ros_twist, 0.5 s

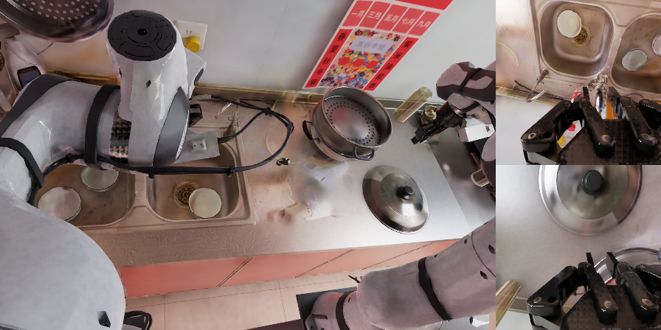R 483 -662 378, 1 0 -100, -25 97 -1, 26. L 397 159 499, 32 -14 -94, -13 98 -18, 34. Camera 2 203 1051, 47 -31 -83, -15 -95 27

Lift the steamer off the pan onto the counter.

right_twist: {linear: {x: 0.249, y: 0.049, z: 0.047}, angular: {x: 0.01, y: 0.00, z: 0.06}}
right_gripper: {position: 0.026}
left_twist: {linear: {x: 0.069, y: -0.270, z: -0.059}, angular: {x: -0.27, y: 0.20, z: 0.17}}
left_gripper: {position: 0.034}
